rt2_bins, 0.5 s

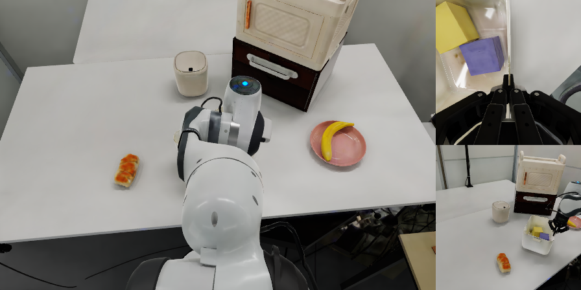R 380 -18 118, 5 6 -100, -83 -56 -7, 3. Camera -123 36 944, 56 -1 -83, -3 -100 -1

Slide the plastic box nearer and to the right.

0 106 91 128 127 128 128 254
